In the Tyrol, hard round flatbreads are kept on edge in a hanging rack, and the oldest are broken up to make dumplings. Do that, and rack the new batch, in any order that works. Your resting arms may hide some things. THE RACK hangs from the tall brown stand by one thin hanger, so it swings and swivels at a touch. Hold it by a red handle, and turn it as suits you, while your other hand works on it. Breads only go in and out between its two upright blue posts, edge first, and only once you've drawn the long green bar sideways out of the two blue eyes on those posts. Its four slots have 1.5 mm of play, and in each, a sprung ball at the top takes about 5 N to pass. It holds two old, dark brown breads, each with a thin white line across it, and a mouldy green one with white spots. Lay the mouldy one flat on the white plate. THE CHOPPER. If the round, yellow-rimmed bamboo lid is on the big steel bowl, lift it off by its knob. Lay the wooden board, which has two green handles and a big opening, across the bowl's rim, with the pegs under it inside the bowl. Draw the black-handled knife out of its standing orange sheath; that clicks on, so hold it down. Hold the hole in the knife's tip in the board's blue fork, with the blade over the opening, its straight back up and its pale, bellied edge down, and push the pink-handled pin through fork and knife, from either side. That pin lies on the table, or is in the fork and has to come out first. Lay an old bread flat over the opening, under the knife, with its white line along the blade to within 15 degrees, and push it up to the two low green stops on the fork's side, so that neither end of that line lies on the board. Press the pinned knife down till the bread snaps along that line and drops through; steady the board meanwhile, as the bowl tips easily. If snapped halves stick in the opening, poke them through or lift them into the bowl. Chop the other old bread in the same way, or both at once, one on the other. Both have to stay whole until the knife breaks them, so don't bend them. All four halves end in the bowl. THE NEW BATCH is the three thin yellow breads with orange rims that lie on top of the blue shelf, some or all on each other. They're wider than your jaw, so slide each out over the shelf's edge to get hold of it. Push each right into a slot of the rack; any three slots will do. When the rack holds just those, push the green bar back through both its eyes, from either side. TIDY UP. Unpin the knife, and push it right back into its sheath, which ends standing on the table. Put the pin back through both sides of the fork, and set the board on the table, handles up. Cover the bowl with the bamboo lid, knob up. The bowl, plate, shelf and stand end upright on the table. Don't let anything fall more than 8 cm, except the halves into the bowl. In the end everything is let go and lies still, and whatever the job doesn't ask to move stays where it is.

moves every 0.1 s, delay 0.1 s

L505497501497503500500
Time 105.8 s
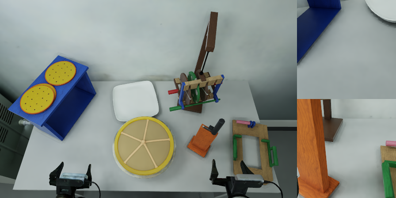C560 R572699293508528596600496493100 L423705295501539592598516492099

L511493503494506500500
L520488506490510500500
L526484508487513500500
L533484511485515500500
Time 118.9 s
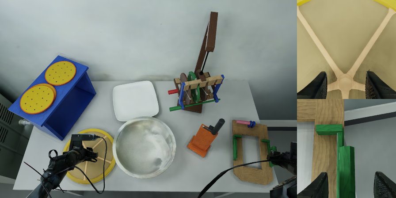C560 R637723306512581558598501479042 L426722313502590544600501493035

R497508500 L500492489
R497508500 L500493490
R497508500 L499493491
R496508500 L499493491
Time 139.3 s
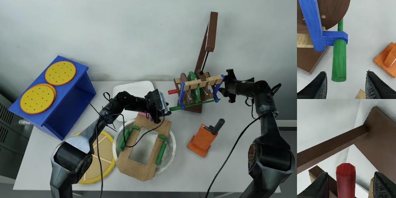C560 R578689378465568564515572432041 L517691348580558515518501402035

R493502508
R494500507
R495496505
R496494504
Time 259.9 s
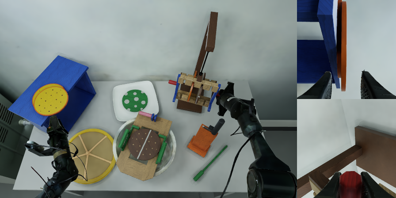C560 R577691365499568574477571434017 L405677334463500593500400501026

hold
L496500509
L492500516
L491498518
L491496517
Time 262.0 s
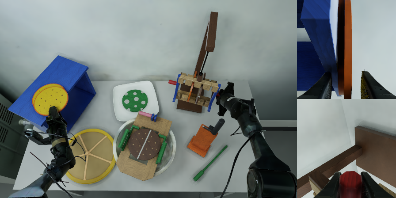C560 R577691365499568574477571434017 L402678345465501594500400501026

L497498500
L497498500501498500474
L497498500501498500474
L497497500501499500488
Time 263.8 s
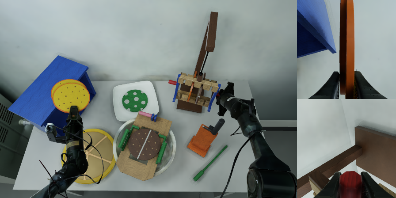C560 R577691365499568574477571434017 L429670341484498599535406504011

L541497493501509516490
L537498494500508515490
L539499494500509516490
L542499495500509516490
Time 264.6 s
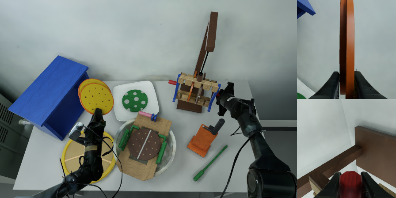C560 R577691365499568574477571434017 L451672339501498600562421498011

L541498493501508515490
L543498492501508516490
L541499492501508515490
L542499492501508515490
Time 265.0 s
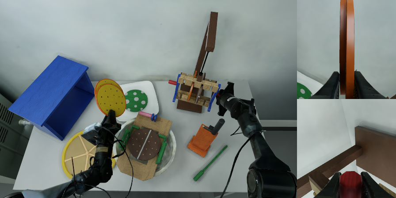C560 R577691365499568574477571434017 L464673337509500600574433493011

L544499492502508516490
L542499491502507515490
L543500491502507515490
L544500490501507515490
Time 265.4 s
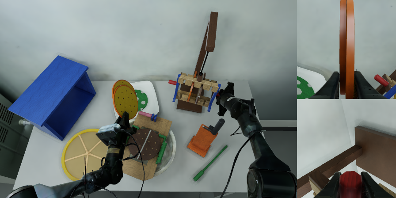C560 R577691365499568574477571434017 L477674335516503599583445488011

L541499490501507515490
L542500490502508515490
L545502490501509516490
L544503490501508515490
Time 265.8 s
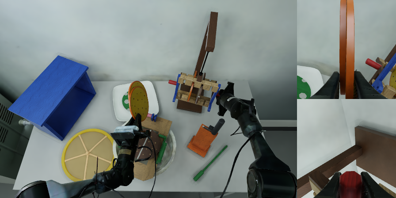C560 R577691365499568574477571434017 L489675333522505598590460482011

L546503490500508516490
L546503490500508516490
L543503490500508515490
L544505492500509516490
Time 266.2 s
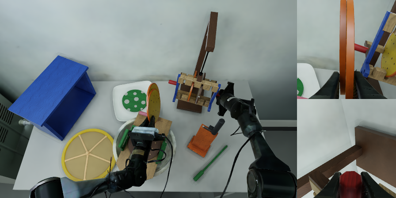C560 R577691365499568574477571434017 L503677331527510596594476476011

L545505494501508516490
L543504494501508515490
L537504497500507513490
L531504500500506511490
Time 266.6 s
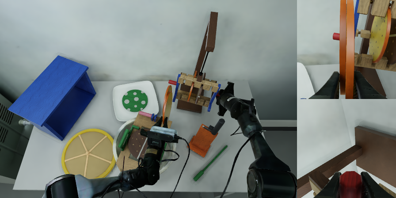C560 R577691365499568574477571434017 L515679331530514594595492471011

L525503502500505508490
L521502501500504507490
L516501499500504504490
L512501500500504503490
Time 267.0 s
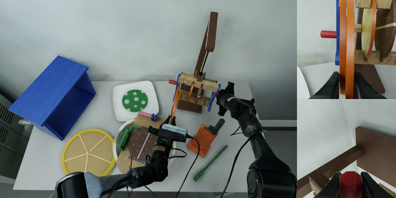C560 R577691365499568574477572434017 L521682333531518593595500468011

L509498502501503501490
L507496504
L507495505
L507495505
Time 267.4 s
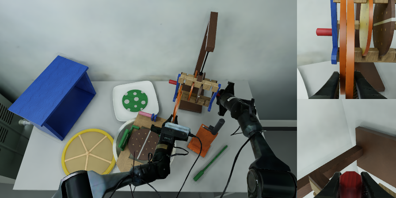C560 R577691365499568574477572434017 L522682335531519593595501468011

L508495503502503500490
L507494500502503500490
L506494498502503500490
L506493497502503500490
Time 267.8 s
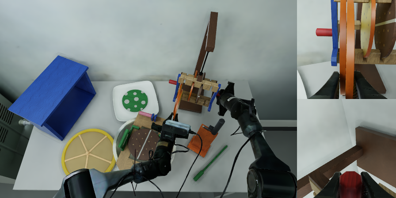C560 R577691365499568574477572434017 L523683337531519593595500468011

L505493496502503500490
L505493496502503500490
L505493496502503500490
L504493497502503500490
L503493497
L502494498
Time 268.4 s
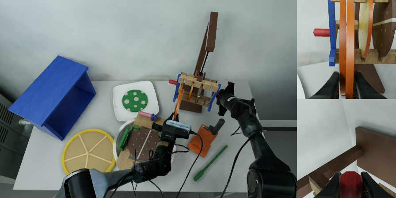C560 R577691365499568574477572434017 L524683337533519593594501467011

L501494498
L500495499
L499495499
L499495500
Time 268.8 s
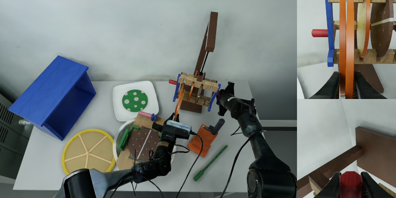C560 R577691365499568574477572434017 L524683336533519592594501466011

L499496500
L499498500
L499503501
L499504501
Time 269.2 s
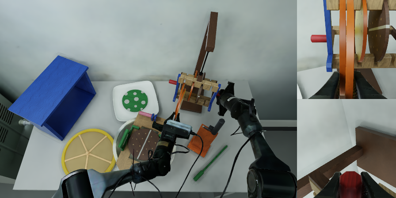C560 R577691365499568574477572434017 L524680336535517592594502465011

L499504501
L499504501
L499504501
L500504500
L500504500
L500504500
L500503500
L500503500
hold
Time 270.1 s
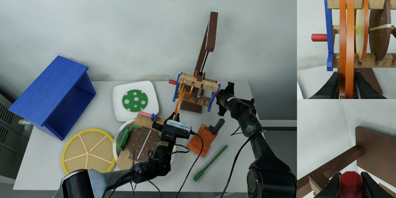C560 R577691365499568574477571434017 L524681336534517593594501466011

hold
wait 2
L497500492
L495500483
L490499477500500498490
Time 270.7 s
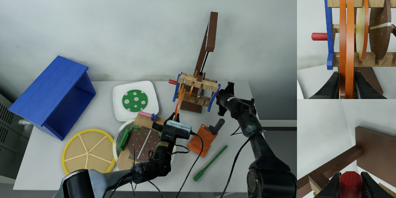C560 R577691365499568574477571434017 L523682335533518593594502466011

L486494474500500496490
L475488484502497489490
L465485493502494483490
L459484504503492479490
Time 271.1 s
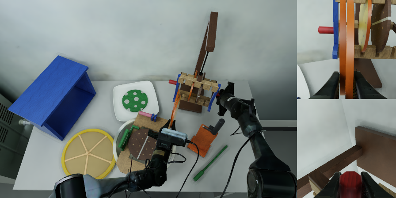C560 R577691365499568574477571434017 L516681329531515594595494470011

L458483510503491479490
L469486510503494485490
L469488513503494485490
L466489515503493484490
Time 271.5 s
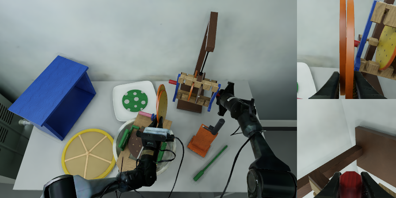C560 R577691365499568574476571434017 L506678332524508597595476478011

L471490513503495487490
L468489514503494486490
L466489516503493485490
L471490514503494487490
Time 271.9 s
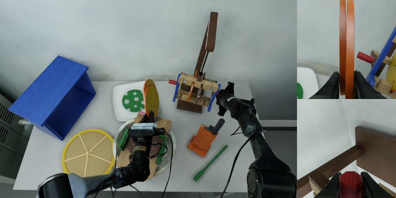C560 R577691365499568574476571434017 L496676338517504599591461486011

L468490515503494486490
L466490517503494485490
L470491514503495486490
L468491515503494486490
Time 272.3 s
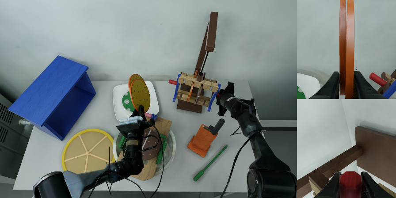C560 R577691365499568574476571434017 L486674344508500600584446493011

L465491516504493485490
L470492514503494487490
L467491515504494486490
L465491516504494485490
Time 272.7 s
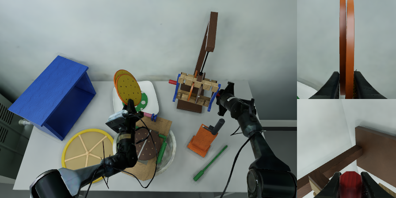C560 R577691365499568574476571434017 L476673350500498600575433499011

L469492514503495488490
L468492514503495487490
L466492516503494486490
L471494514503496487490
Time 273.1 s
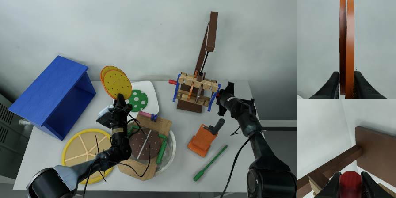C560 R577691365499568574476571434017 L465671356490496599563423503011

L470494515503496486490
L468493517503495485490
L473493515503496487490
L471494516503496486490
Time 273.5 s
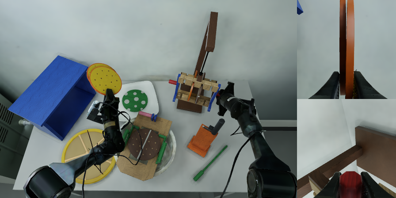C560 R577691365499568574476571434017 L454669361481495598548413505011

L469496518503496485490
L473497516502496488490
L472499517502496487490
L469501519503496486490
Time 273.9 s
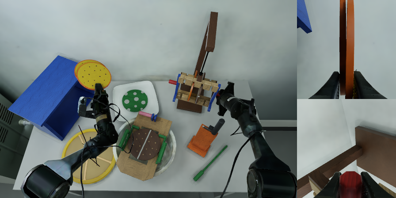C560 R577691365499568574476571434017 L444667367474495596534406505011

L473502517502496488490
L473504516502496488490
L475504515502497488490
L475505515502497488490
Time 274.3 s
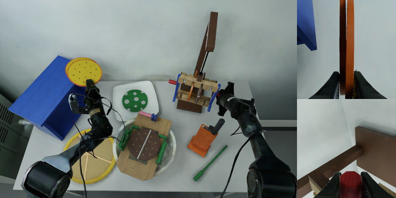C560 R577691365499568574476571434017 L433668373466497594516401503011

L482504512501498492490
L486505510501499494490
L489506508500500495490
L490507508500500495490
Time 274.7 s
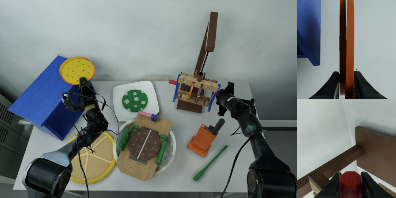C560 R577691365499568574476571434017 L428669375462499593507400501011

L492507507500500496490
L494506507
L494505506500500498490
L494504506500500498490
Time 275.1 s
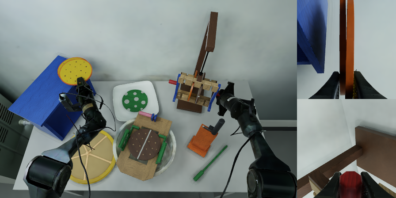C560 R577691365499568574476571434017 L425671377461500592503400501011

L494504506500500497490
L495503505
L498502503
L500502502
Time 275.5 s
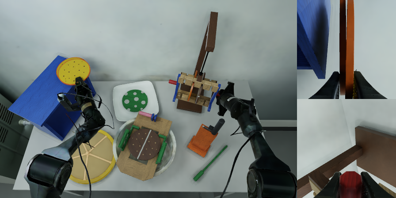C560 R577691365499568574476571434017 L423672378459500591499400500011

L501501502
L501501502
L501501502
L501501502
hold
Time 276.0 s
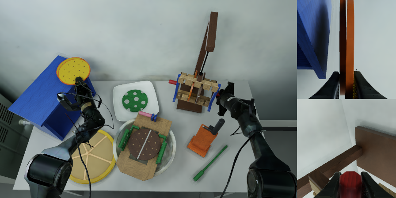C560 R577691365499568574476571434017 L424672378460501592499400500011

hold
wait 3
L499505500
L499510501
L499510500
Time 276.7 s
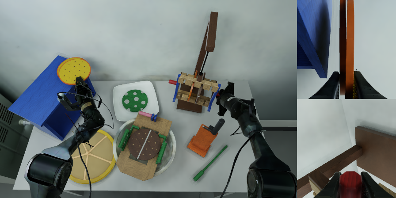C560 R577691365499568574476571434017 L424673379461501592500400501011

L498509499
L497509498
L497506497
L497507497
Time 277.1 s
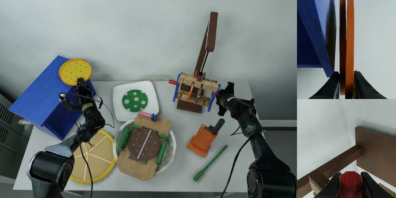C560 R577691365499568574476571434017 L424676379462501592500400501011

L498508497
L498506497
L498504497
L498502497
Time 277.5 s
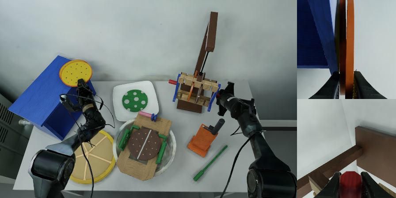C560 R577691365499568574476571434017 L424678379461501592500400501011

L498501497
L498501497501499500514
L499501498501500500513
L500501499500500500510
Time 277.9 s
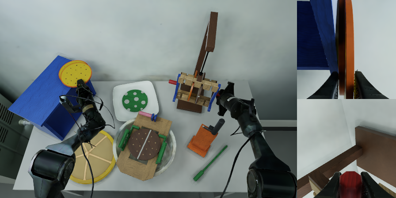C560 R577691365499568574476571434017 L423677379460499592500400499023

L501503500
L500503500
L500503500
L502502498
L503501495
L503500494
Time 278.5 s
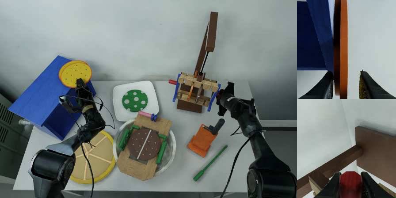C560 R577691365499568574476571434017 L423678378460500592501400500023

L502499495
L502498497
L502498498
L502498498
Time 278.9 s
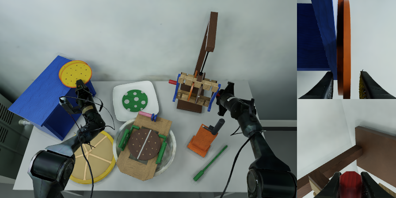C560 R577691365499568574476571434017 L423678377460500592501400501023

L502498499
L501499499
hold
hold
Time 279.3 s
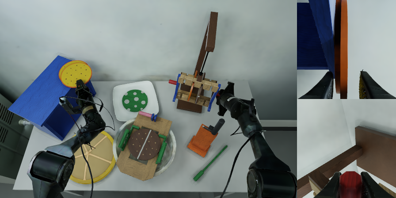C560 R577691365499568574476571434017 L423677377460500592500400500023

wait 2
L500501501
L500503502
L500503501
L500502501
L500502501500500500476
L500502501500500500476
L500502501500500500491
L500502501500500500495
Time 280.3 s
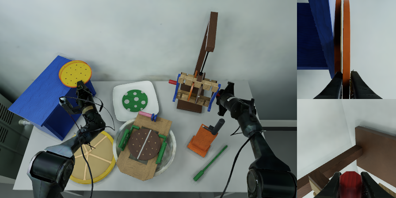C560 R577691365499568574476571434017 L423677377460500592500400500006

L500502501500500500495
L500502501500500500495
hold
hold
hold
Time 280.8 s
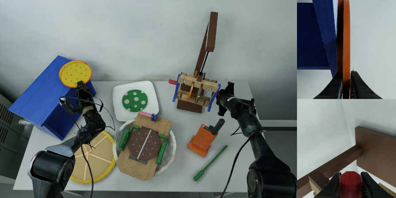C560 R577691365499568574476571434017 L423678377460501592500400501006

hold
L502490497
L505481493
L517478487499503506495
L528475481498505511495
L527480482498505511495
L529485481498505514495
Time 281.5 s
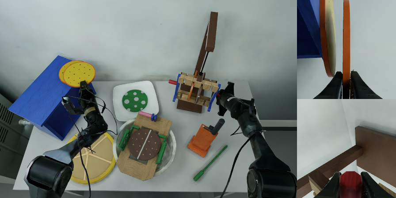C560 R577691365499568574476571434017 L431673373466500594509400503006

L531487479499506515495
L527488481499505514495
L529489481499505515495
L531489480499506516495
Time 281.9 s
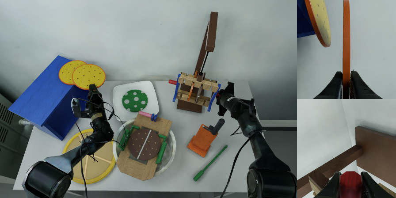C560 R577691365499568574476571434017 L441672367473498596524403505006

L526490482500505514495
L528492482500505514495
L531492481500506516495
L526492483500505514495
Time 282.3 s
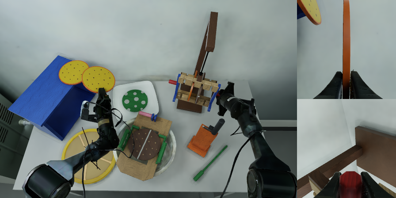C560 R577691365499568574476571434017 L452672362482496598541409504006

L527493482500506514495
L530493480500506515495
L526494482500505513495
L527494481500505514495
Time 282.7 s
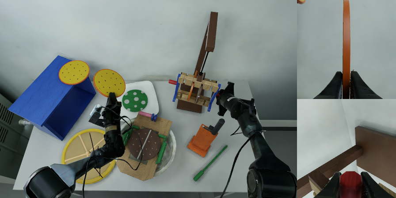C560 R577691365499568574476571434017 L464672355493495600557418500006

L529495480500506515495
L524495483500505513495
L526496482500506514495
L529496481501506515495
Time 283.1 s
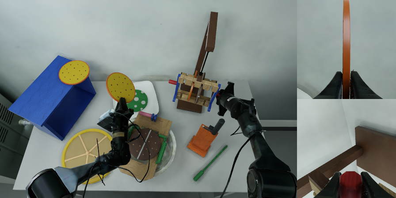C560 R577691365499568574476571434017 L473673350500496600568426497006

L525496483501505513495
L526497482501505514495
L529499482501505516495
L526499484501505514495
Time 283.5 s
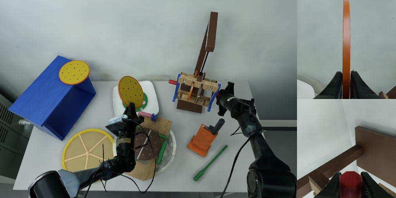C560 R577691365499568574476571434017 L483674344510496599578439490006

L529500484501505514495
L532500483501506515495
L528500486501505513495
L529501485501505515495
